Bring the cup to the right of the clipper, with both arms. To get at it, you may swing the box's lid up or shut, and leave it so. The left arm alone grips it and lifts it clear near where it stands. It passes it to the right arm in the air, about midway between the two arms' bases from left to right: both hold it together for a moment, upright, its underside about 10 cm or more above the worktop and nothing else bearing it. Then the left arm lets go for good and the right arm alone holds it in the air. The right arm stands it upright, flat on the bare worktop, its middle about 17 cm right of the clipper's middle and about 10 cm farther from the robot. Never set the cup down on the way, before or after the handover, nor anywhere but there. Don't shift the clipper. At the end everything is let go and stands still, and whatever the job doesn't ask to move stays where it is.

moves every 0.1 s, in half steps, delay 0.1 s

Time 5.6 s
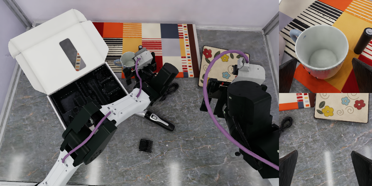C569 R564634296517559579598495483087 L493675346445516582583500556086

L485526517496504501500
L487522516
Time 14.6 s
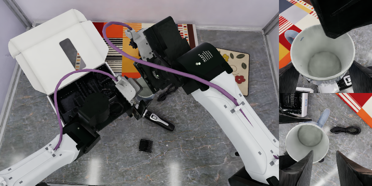C569 R512633308468586540578500563036 L507646304576519562564499423071

R494548512
R496544511
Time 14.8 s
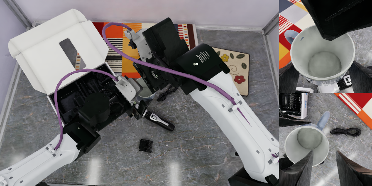C569 R511636309468586540578500563036 L507646304576519562564499423071

R496534511
R496528511
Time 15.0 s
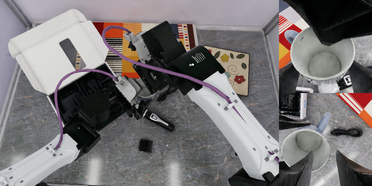C569 R511639309468586539578500563036 L507646304576519562564499423071

R498528510
R498530510
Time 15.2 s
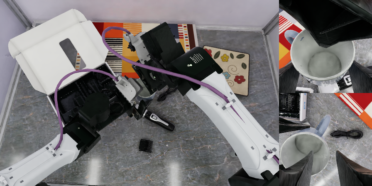C569 R510640310468586540578500563036 L507646304576519562564499423071

R499530508
R499524506
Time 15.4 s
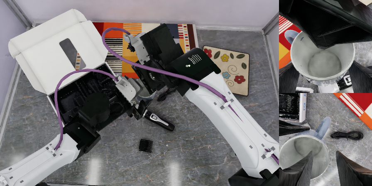C569 R510641311468586540578500563036 L507646304576519562564499423071

R501520504
R503520500
